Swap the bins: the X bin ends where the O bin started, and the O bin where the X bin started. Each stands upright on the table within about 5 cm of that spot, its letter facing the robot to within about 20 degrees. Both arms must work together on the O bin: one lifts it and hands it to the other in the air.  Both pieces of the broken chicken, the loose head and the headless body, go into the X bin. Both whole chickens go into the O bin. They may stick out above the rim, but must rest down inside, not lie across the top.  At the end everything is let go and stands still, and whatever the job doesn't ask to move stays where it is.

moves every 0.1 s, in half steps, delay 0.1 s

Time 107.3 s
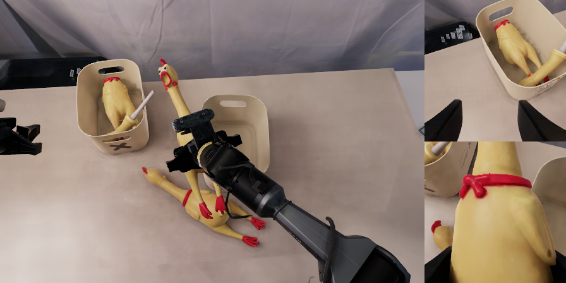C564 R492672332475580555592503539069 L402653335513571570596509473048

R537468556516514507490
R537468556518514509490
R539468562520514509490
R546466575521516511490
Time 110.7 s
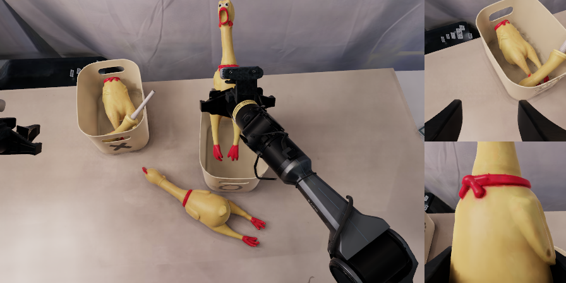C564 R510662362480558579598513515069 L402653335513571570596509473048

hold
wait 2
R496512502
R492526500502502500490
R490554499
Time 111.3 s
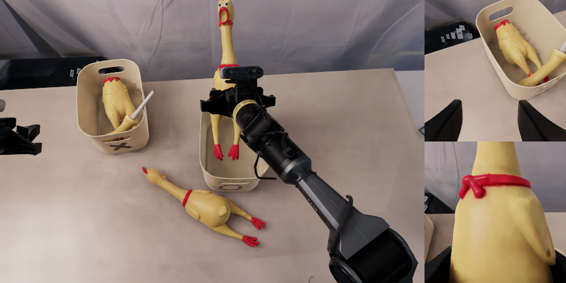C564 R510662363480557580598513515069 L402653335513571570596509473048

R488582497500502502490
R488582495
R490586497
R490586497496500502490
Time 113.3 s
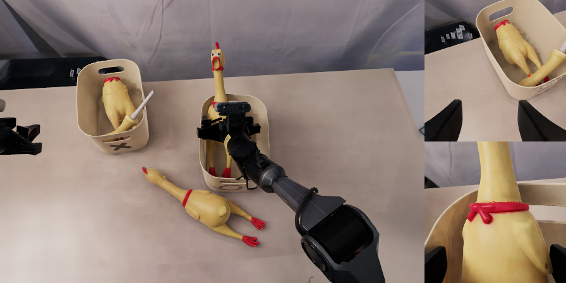C564 R506696364477557579597517516087 L402653335513571570596509473048

R511496485
R516486473
R525464443
R532446422
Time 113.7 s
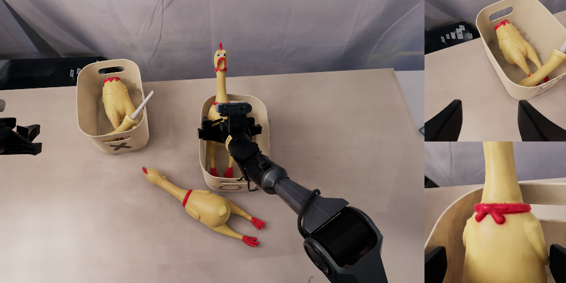C564 R507693361476557578597518516087 L402653335513571570596509473048

R529442407499500488500
R527444405499496480500
R519460407498490468500
R511476406496486462500
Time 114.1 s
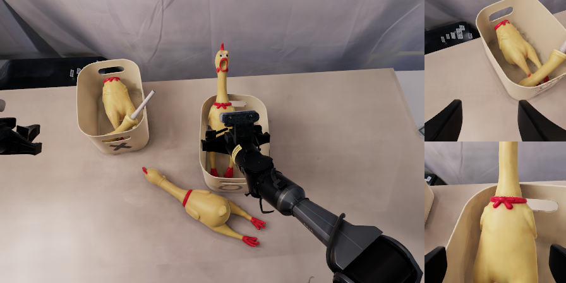C564 R509682348475557578597513521087 L402653335513571570596509473048

R510494434496490468500
R508502434492490466500
R506504428490488463500
R502506420486482457506
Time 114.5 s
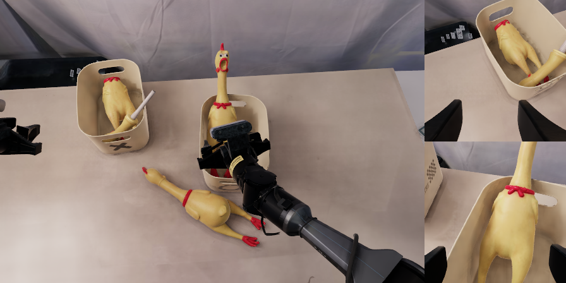C564 R507677338478561576595498530087 L402653335513571570596509473048

R497510416482480455506
R497516418480478457506
R496518420480478459500
R496522422478478459500
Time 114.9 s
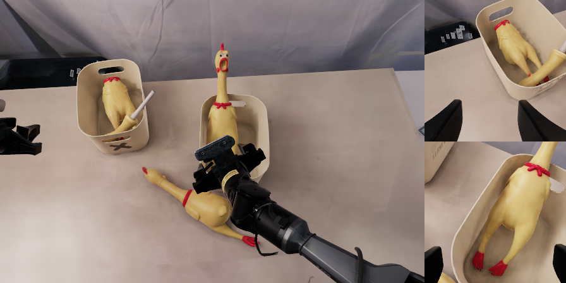C564 R505678325483571569588480543094 L402653335513571570596509473048

R496528422478478459500
R498538420478476461500
R500548420476476461500
R500558424476476459505
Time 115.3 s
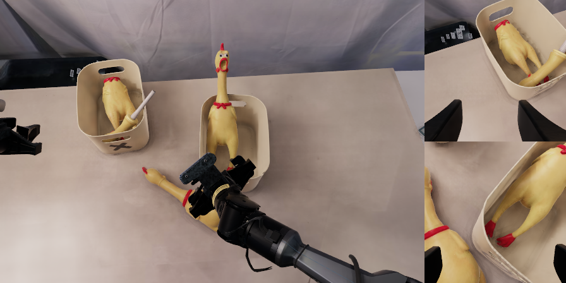C564 R502680314487579560575468558095 L402653335513571570596509473048

R502562430478478461505
R505556444482484469500
R507550454483488473500
R508546460485490475500
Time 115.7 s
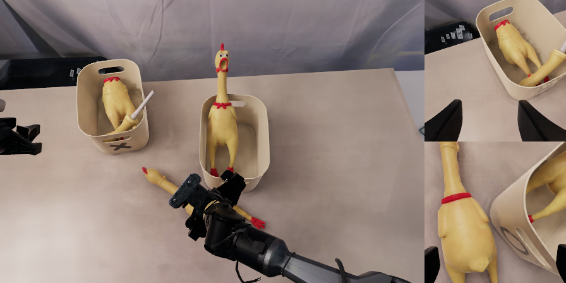C564 R500687304494586551560463571099 L402653335513571570596509473048

R508544462487492477500
R510540466489494479500
R512534471491494483500
R511530475491496485500
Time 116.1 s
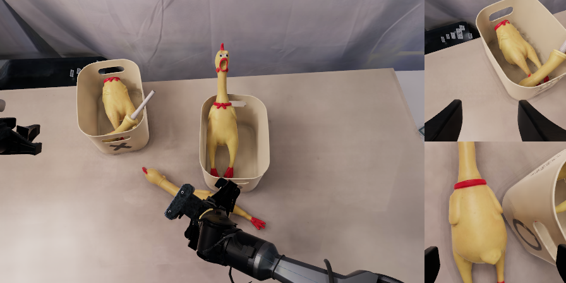C564 R499691301497588548554461575099 L402653335513571570596509473048

R513530475491498485500
R515532475491498483500
R515532475491498483500
R515530475491498483500
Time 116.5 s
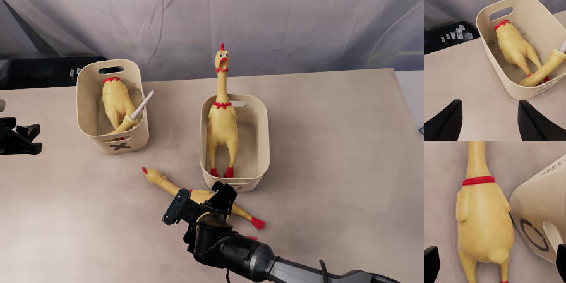C564 R498693299498589546550461577099 L402653335513571570596509473048

R515526479493498486500
R515520483493500488500
R517518485495502490500
R517516485495502490500
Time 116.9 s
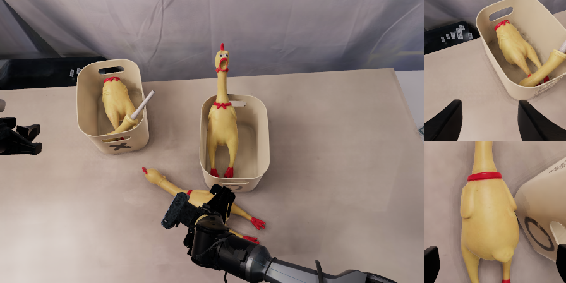C564 R498694298499589545548461578099 L402653335513571570596509473048

R517516487495502490500
R517516487495502490500
R517514487494502492500
R517514487494504492500
R517516487494504492500
R517514487494504492500
R517514487495502490500
R517514487495502490500
R517516487494502492500
R517516487494502492500
R517516487494502492500
R519516487495504490500
R519516487495504490500
R519516487495504490500
R515514487494502492500
R515514487494502492500
R517514487494502492500
R517514487494502492500
R517514487494502492500
R517514487494504492500
R517514487494504492500
R515514489496502492500
R513512491496502492500
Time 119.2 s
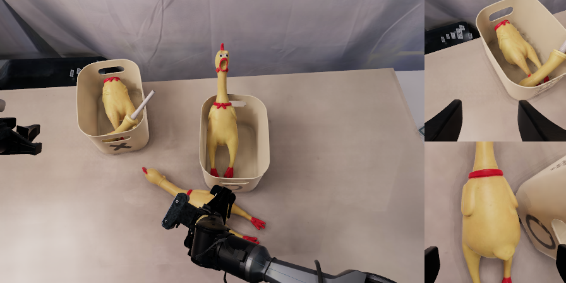C564 R498695298500590545548461579099 L402653335513571570596509473048

R513512491496502492500
R515512491496502492500
R513512491496502494500
R511512491496502494500
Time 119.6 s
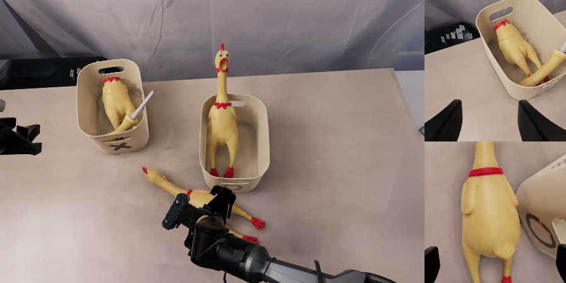C564 R499695297500590544548461579099 L402653335513571570596509473048

R511512491496502494500
R512520495496502494500
R512528499498502492500
R512550507498502492500
R515568515501502490500
R515582523500504492500
R514588529502504492500
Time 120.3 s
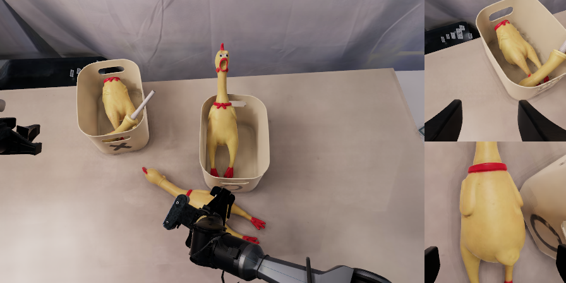C564 R499701299503590544547459579099 L402653335513571570596509473048

R514582529502504494500
R512576529
R513562523
R513552519
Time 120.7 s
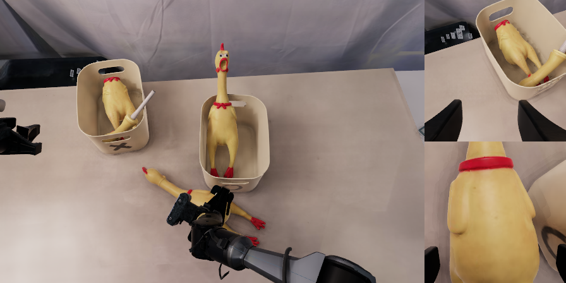C564 R500713304505589546546457578099 L402653335513571570596509473048

R515540513
R516532507
R516522503498502496460
R514516499498502496460
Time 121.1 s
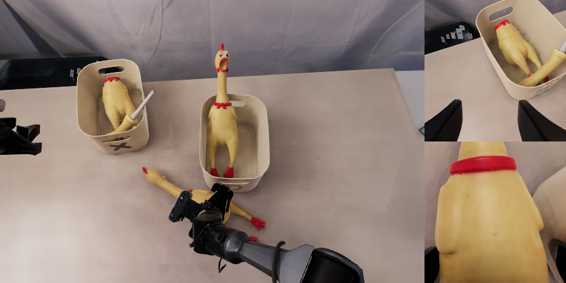C564 R500718307504589546547457578084 L402653335513571570596509473048

R516512497498502494460
R514512495498502494460
R514512495498502494460
R514512495498502494460
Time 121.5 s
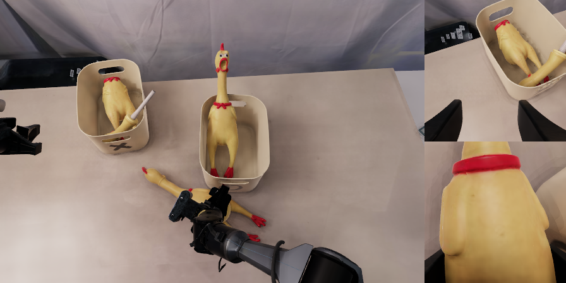C564 R500719307504589546547457578077 L402653335513571570596509473048

R514494495
R514478495
R515438487500508500490
R517400479504512504490
R518372471509522513490
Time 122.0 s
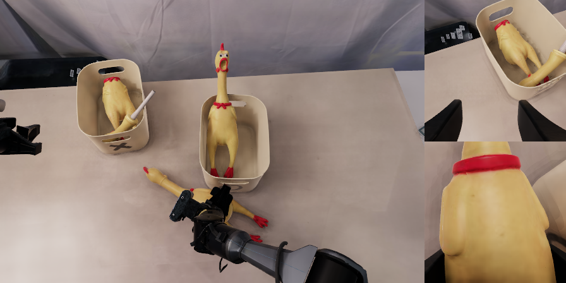C564 R502712306506589546548457576077 L402653335513571570596509473048

R518362467513530519490
R521362483517536523490
R526364499517540525490
R532370530516540529490
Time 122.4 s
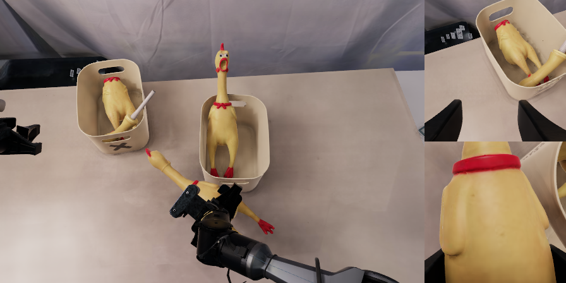C564 R503693303504586552562457566077 L402653335513571570596509473048

R535374554516540529490
R540386576514540531490
R539394586514540531490
R539408588512538533490
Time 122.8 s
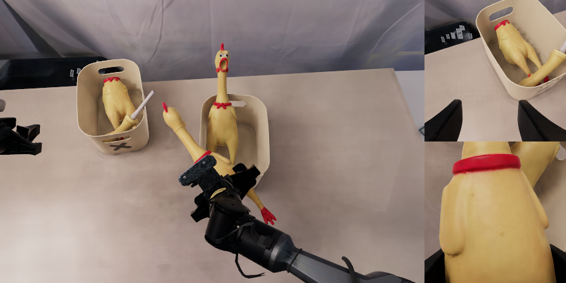C564 R508674313503581558580463547077 L402653335513571570596509473048

R535418588512538535490
R534432580512536535490
R530444576512534535490
R515466549507522524490
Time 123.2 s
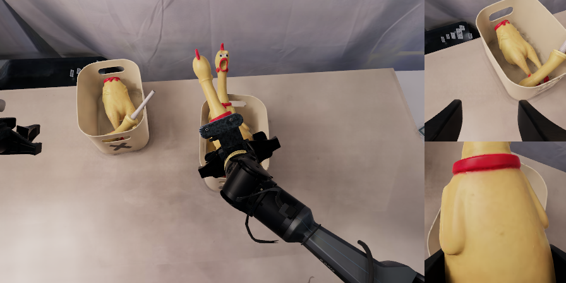C564 R515661329502577564595478523077 L402653335513571570596509473048

R511472547509522527490
R511472551510524531490
R517470561512528537490
R517472559512528537490
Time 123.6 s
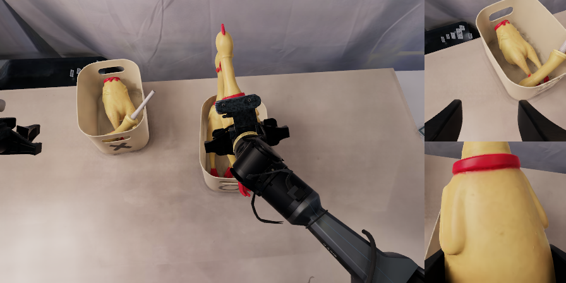C564 R518657337501574567599491509077 L402653335513571570596509473048

R511476547510520529490
R506482538509516525490
R504484534509514523490
R504484530509512521490
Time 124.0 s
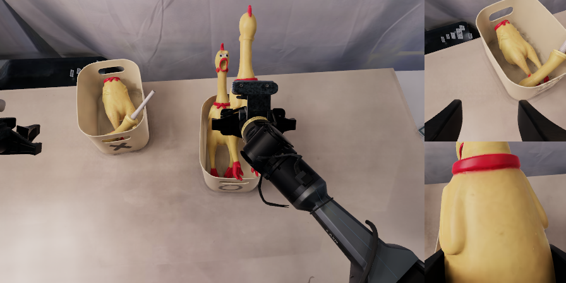C564 R521656344499571570600503497077 L402653335513571570596509473048

R503484526507510518490
R501484522507508514490
R499484518505506512490
R499486518505506512490
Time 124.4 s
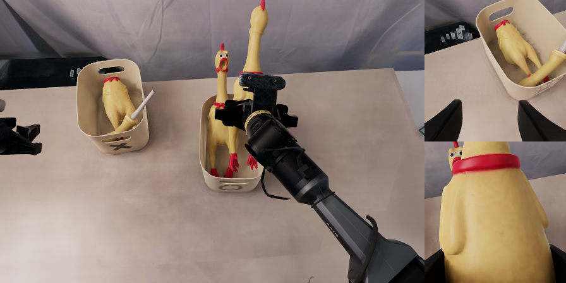C564 R522656347499570571599510492077 L402653335513571570596509473048

R501486520505506512490
R501486520507506512490
R499486514505504510490
R495486510506502506490
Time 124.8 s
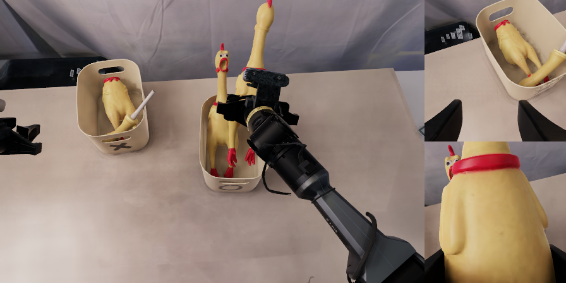C564 R523655350499569572598514489077 L402653335513571570596509473048

R496486506504500504490
R496486504504500504490
R496486504
R496488504
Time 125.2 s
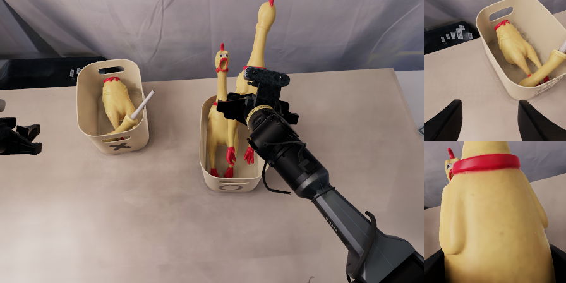C564 R523655350498569573598515488077 L402653335513571570596509473048

R496488504
R498488504
R498488504
R496488504
R498488504
R496488504
R496488504
R498488504
R496486504
R498486504
R498488504
R498488502
R498488502
R498488504
R498488504
R498488502
R498488502
R498488504
R498488502
R494504504
R492518504506500504490
R490546503506500502490
R488566503506500502490
R486564503506498502490
